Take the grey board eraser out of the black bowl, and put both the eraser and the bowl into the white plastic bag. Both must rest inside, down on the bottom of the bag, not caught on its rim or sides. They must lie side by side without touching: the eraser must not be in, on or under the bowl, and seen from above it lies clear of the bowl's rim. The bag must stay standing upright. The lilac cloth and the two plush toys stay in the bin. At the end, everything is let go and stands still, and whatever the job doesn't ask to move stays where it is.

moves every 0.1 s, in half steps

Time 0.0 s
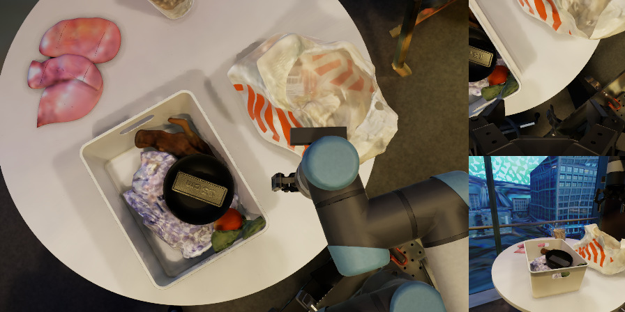C581 R538779279502600499600498502085

R470530503502482500500
R439562505504462499500
R415588505506448499500
R417592504504448499500
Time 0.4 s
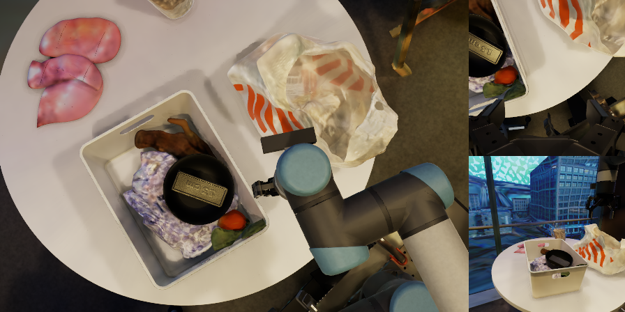C581 R528788280502600503597497523085

R410600504503444497495
R406608505503438497495
R398616505505434497494
R398620505506434499500
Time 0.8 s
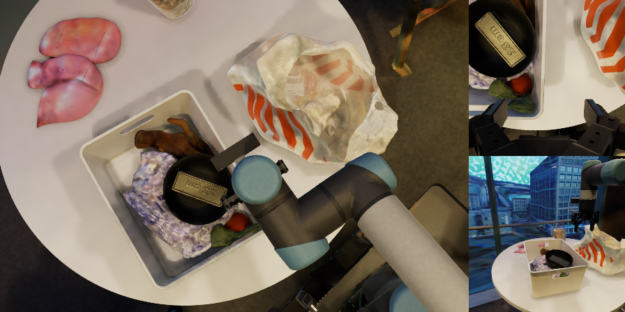C581 R510807282501600507582495558079

R398622503505434497500
R400620502505434497500
R403616501505436497500
R408608502505440497500
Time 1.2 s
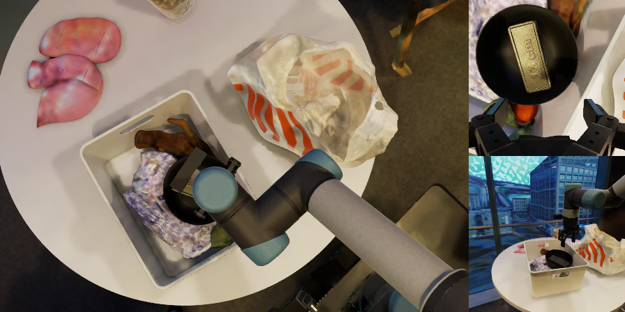C581 R492827283499599511552491585078

R428584501503452497500
R447562501503464497500
R477532499502482500500
R491516498500494500500
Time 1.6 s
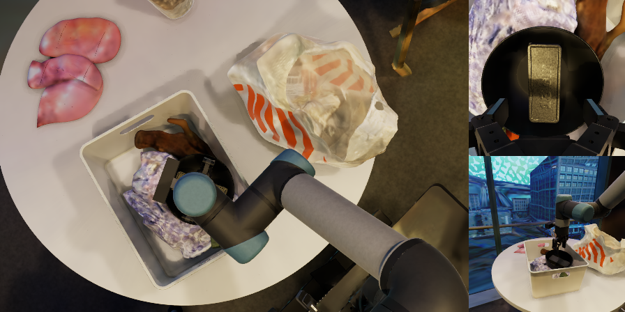C581 R483837284497599513534489593078

R501504498
R501504498
R501504498
R501504498
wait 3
R500524500502500500500
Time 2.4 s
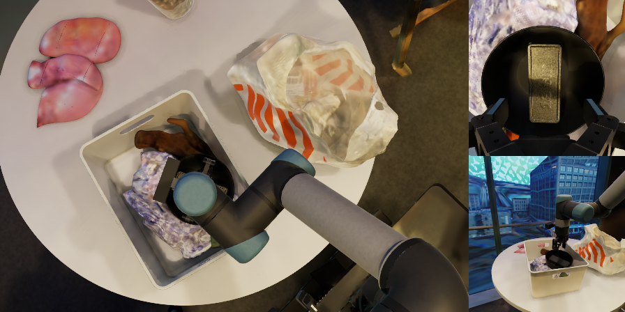C581 R483837284497599513535489593078

R500544502504500499500
R498574507506500499500
R496586509508500498500
R496584509
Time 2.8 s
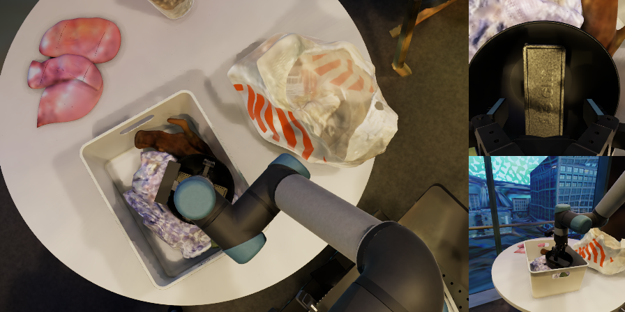C581 R483850285497599516535486593078

R498570509
R500546506
R501532504
R502516501500500500460
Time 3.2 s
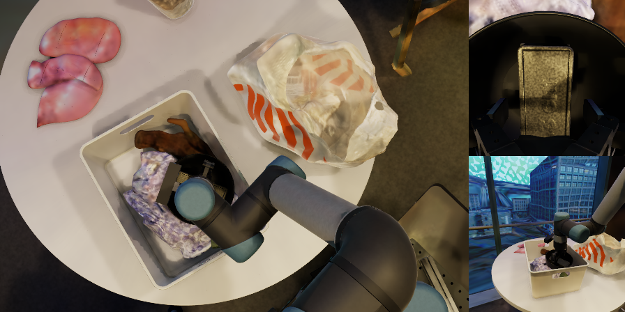C581 R482857286498599517535485593078

R502510501500500500460
R502504501500500500460
R502502501500500500460
R502500500500500500460
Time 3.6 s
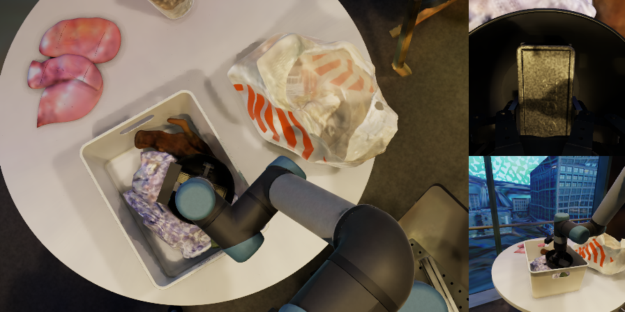C581 R482859286498599517535485593047

R500500500500500500460
R500500500500500500460
hold
R500466498
R499434496
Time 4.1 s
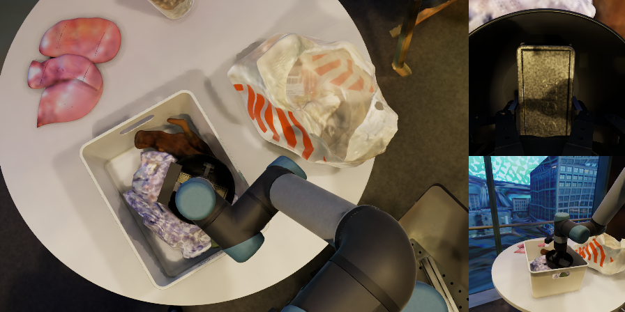C581 R483856286498599517535485593047

R501386496502506500490
R505362497502510501490
R518348508501526504490
R532350519499540504490
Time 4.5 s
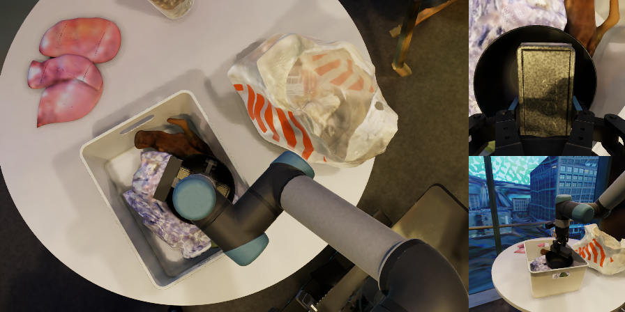C581 R484837285499599517540485590047

R553370538499556504490
R566384551501562504490
R584408564501568506490
R591416568501570506490
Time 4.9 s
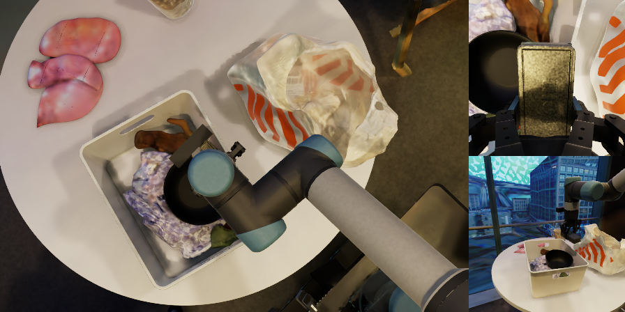C581 R495816293503599516570487570047

R606434577500570506490
R613444583499570504490
R621456589499572504490
R624460591501572504490
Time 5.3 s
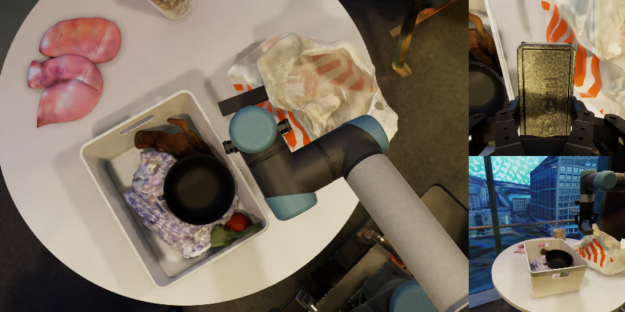C581 R518806309507599512596490528047

R626464590501572506490
R626466590501572506490
R626466590499572504490
R624466591499572504490
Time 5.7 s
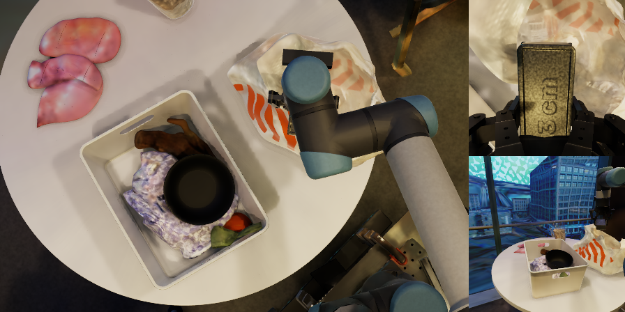C581 R538802322509599509599492489047

R621468587499568504490
R613472581499566504490
R588478563499550502490
R565484548500538502490
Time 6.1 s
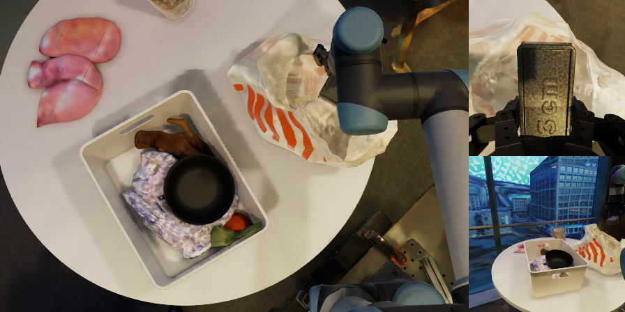C581 R559797337509600504587494451047

R531490523500516502490
R513494511500508502490
hold
hold
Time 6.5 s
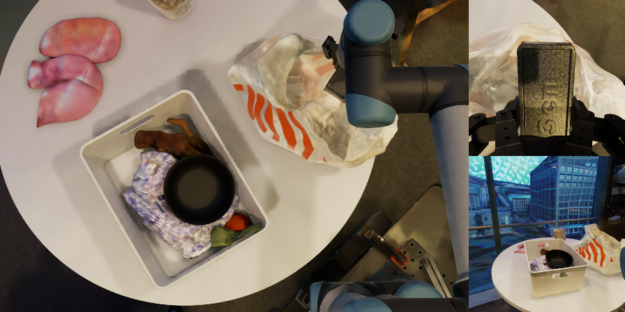C581 R562796339508600503583495444047

hold
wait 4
R500522500
R498544500500500498490
R498580499
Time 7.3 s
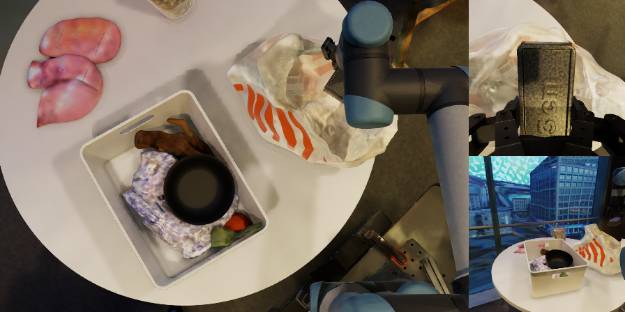C581 R562799340508600503583495444047

R495598497
R494614491500498498490
R491614490
R488614484
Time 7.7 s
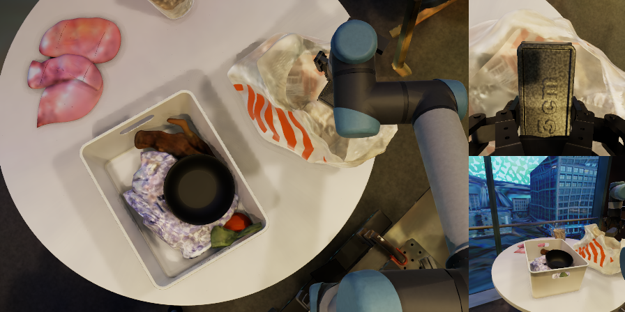C581 R561820339510599503583494445047

R485614483498500499490
R483614482494498501490
R485614481493498504490
R489612474493498506490
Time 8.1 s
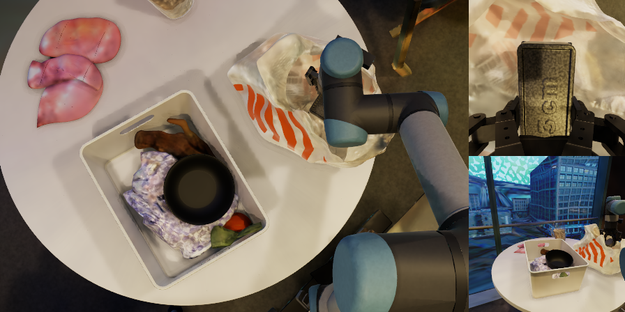C581 R559840337508600501583494445047

R492612469496500507490
R499610461498500509490
R502608458500500508490
R506598457504500507490
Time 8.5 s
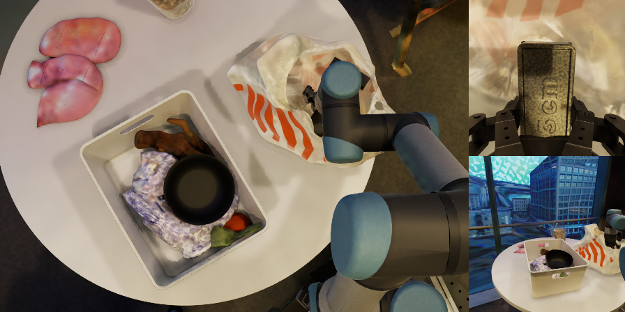C581 R558859330503600500584497445047

R505588462505500505490
R505570470507502502490
R504556476506502500490
R504536484
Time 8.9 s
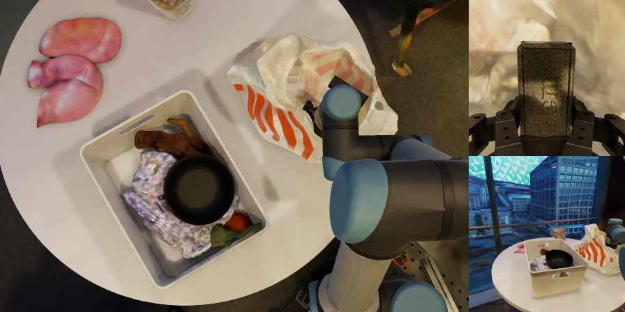C581 R559871326502600504583501444047

R503526489
R500512494
R500506494
R501502496
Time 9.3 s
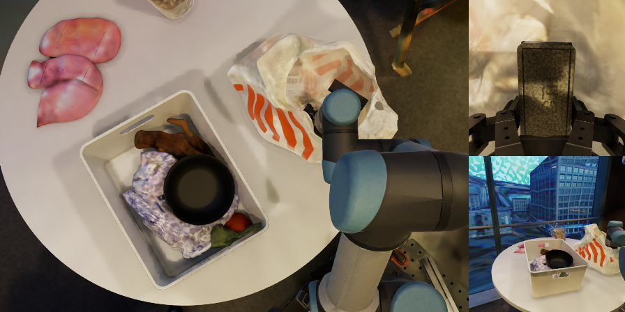C581 R559873325502600505583501444047

R501502496
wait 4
R500498498502500501518
R500496498502500501518
R497482505498500500518
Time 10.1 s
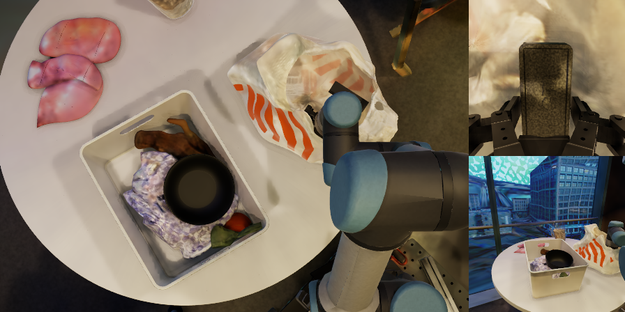C581 R559873324501600505583502444059

R497468511496498499511
R494434526493498498500
R493412537493496496500
R494382549494498493500
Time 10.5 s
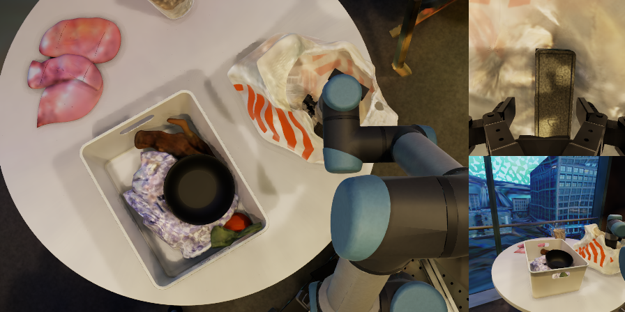C581 R558862329503600500584498445064

R494372551498498490500
R501360545503500489500
R504360540506500490500
R511358528506502492500
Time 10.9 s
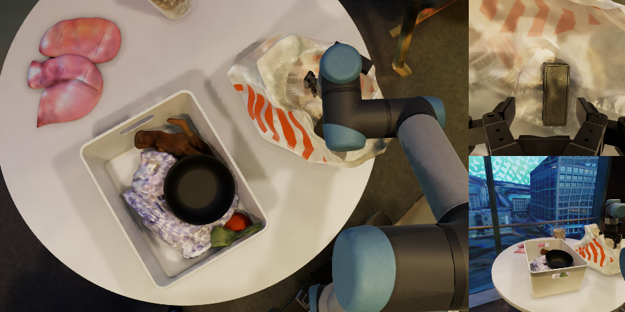C581 R559839336509600501584493446064

R515356525507502496500
R517354518506502499500
R515354517
R509362512
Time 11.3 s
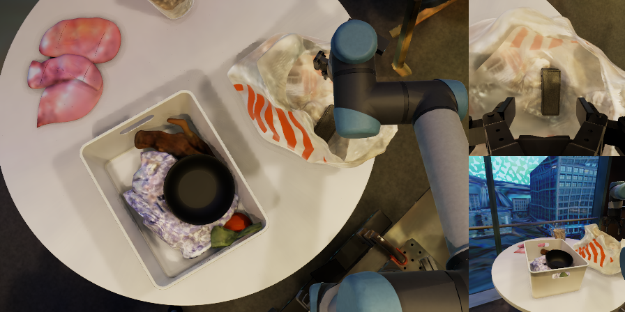C581 R561814339510599503583493445064

R507368511
R506400507
R503426505502500501500
R502466501
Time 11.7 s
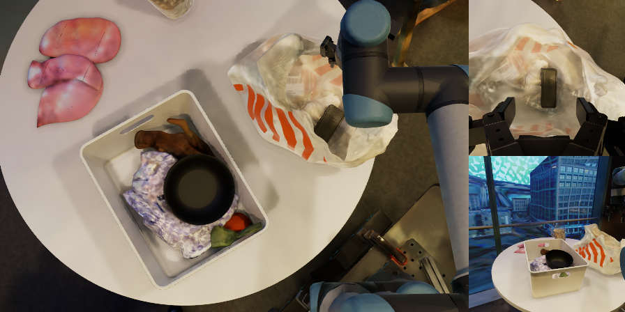C581 R562799340510599503583494445064

R500480502
R500494500
R500494500
R500494500
R500494500
R500496500
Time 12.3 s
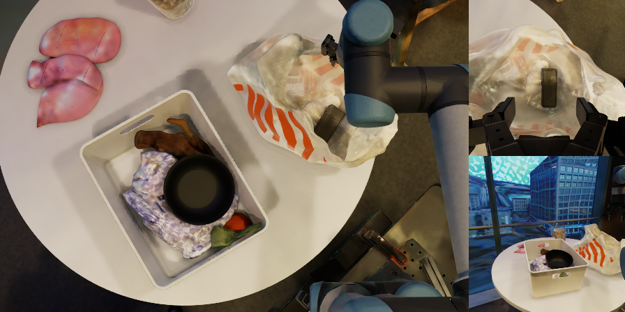C581 R562797340509600504583494445064

hold
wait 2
R467504482500494500500
R433508463500490500500
R399520443500482500493
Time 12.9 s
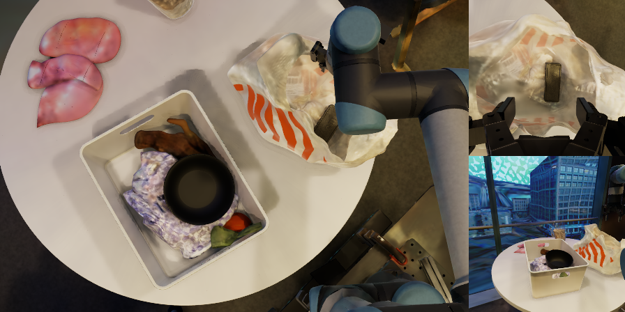C581 R555797336509600504585495448064

R392528438500480498493
R382540431500478498490
R377542430500478498500
R374550426500478498493
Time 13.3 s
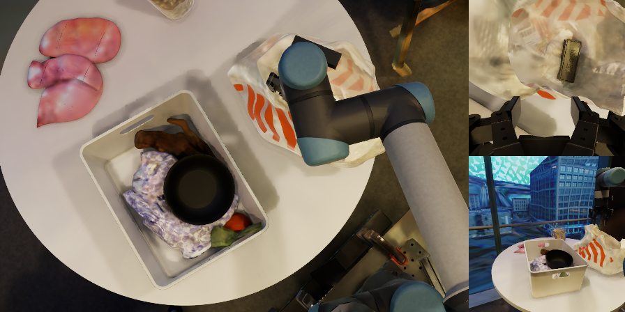C581 R534803324509599506591494460053

R374554426500476498500
R372560423499476496494
R372560423499476496500
R372562423499476496494
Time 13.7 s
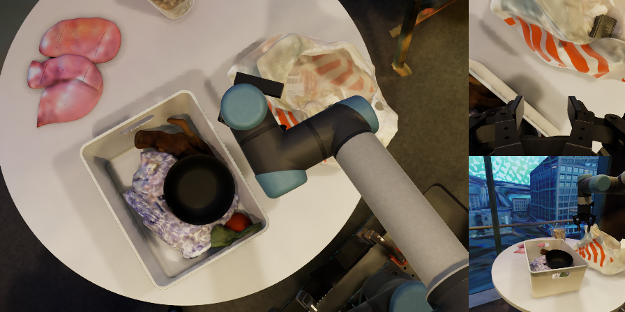C581 R511812311509599507596493474047

R374562424500476498500
R374560424500476498493
R372558425500476498500
R370558425501476496494
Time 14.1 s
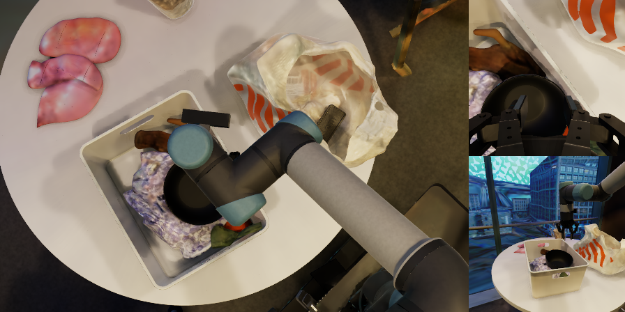C581 R488822297509599509599492489039

R371560427501476496500
R378556431501478496494
R385554434500478498500
R411542448500484498500
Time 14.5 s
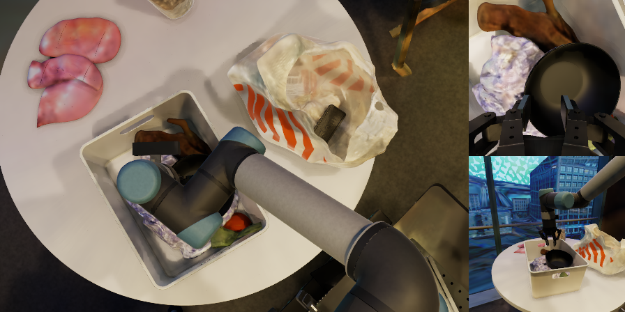C581 R467830285509599510600491502033

R435534461500488498500
R468518481
R487512491
R500506500
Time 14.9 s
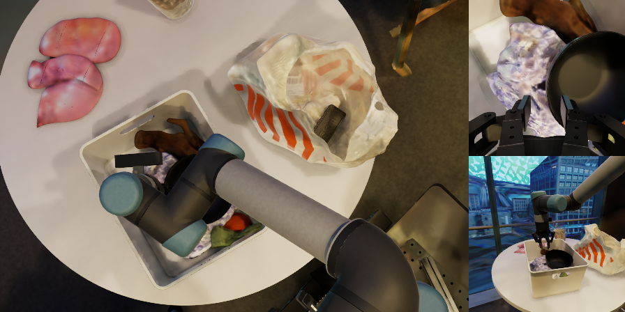C581 R460833282509599511599490506033

R500506500
R500506500
R502508500
R502506500
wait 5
R502518501500498502500
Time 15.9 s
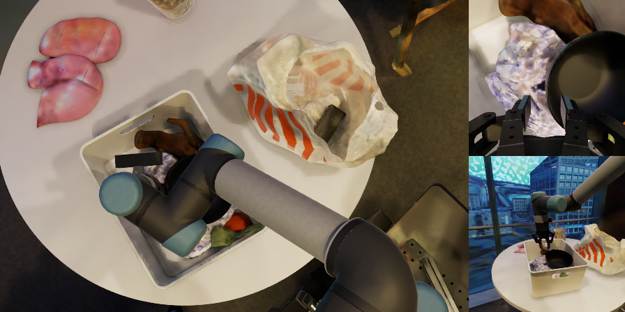C581 R461834282509599511599490506033

R507536502501498504500
R510560506501498506500
R512572507
R508568508499500504500
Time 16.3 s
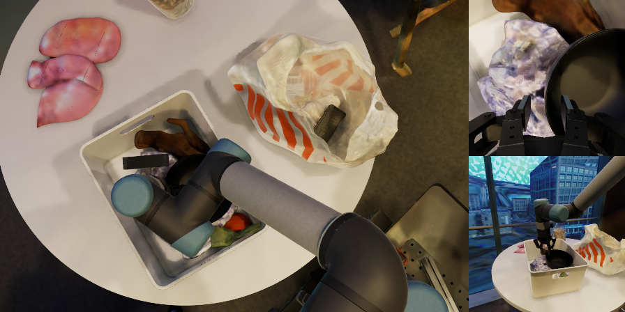C581 R462844283506599512599493507033

R506558507
R503538503
R502528501
R502514501500500500467
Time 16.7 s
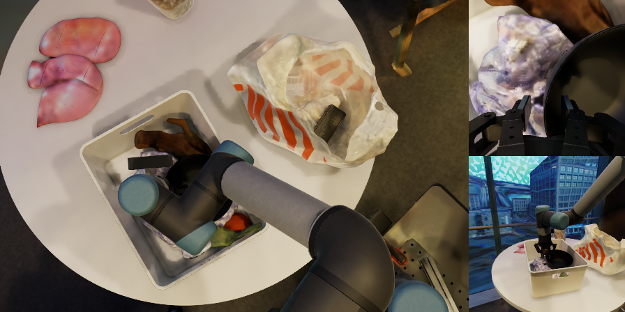C581 R462851283505599511600494507032

R502508501500500500467
R502504501500500500470
R502502501500500500486
R502502501500500500495
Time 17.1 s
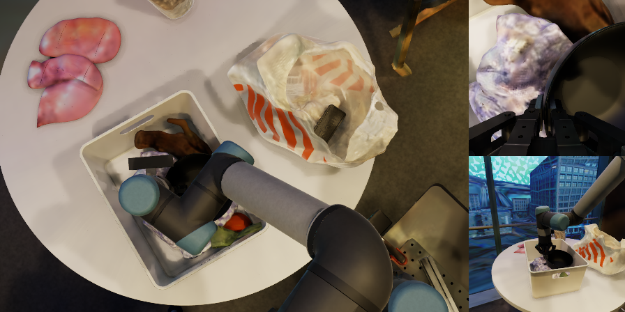C581 R463852283506599511600494507005

R502500501500500500495
R500500502500500500495
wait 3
R495476497
R492454494
R485414491
R484390492
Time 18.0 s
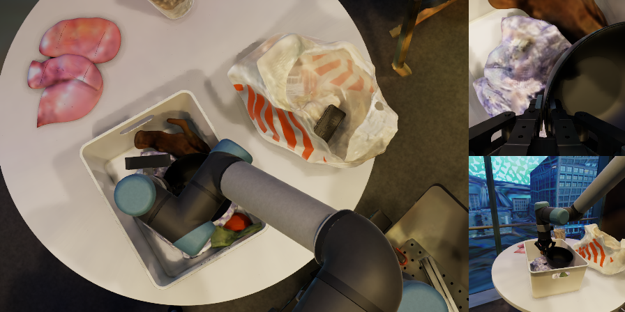C581 R462843282506599511600493507005

R495366497500496502495
R509360504499490502495
R541368515495474505495
R562380524494462508495
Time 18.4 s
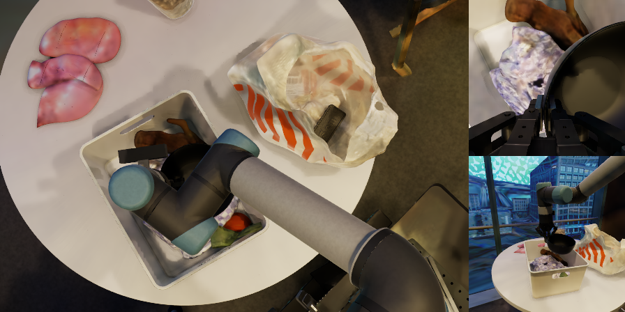C581 R465821284504600509598494517005

R591398533492446510495
R602408538492438510495
R615418539490432511495
R617420541488432511495
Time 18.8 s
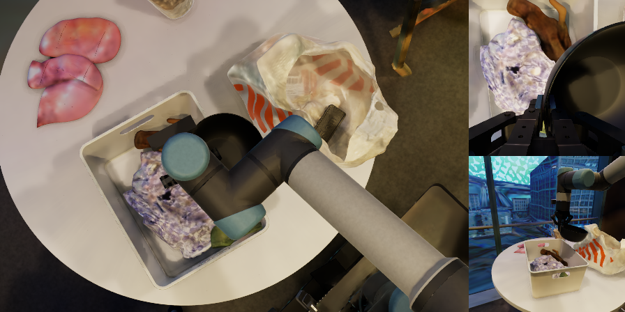C581 R484805290496600503585502552005

R619422540488432511495
R619424540488432511495
R621424538490430511495
R621424540490430511495
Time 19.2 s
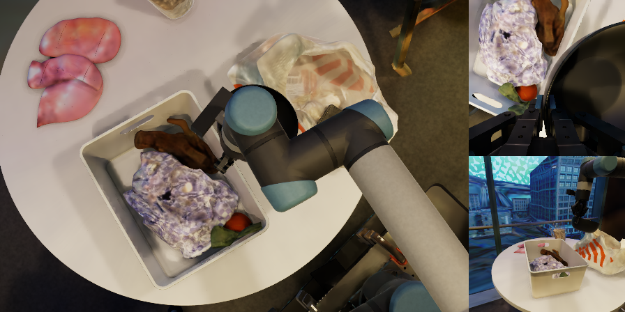C581 R506793298490599492555512583005

R622426542490430511495
R622430542488432511495
R624444541488430511495
R624454543490430511495
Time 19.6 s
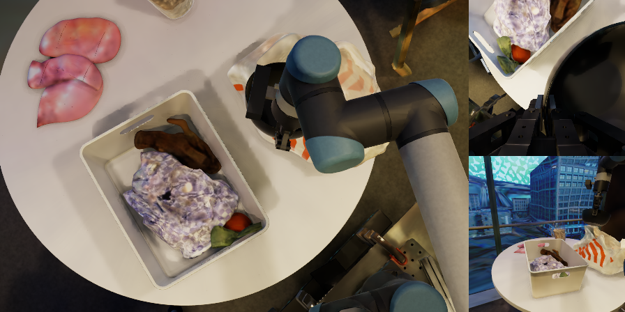C581 R528782305490597480514522597005

R627470545490430511495
R629480546490432511495
R631500546488432511495
R631512546490432511495
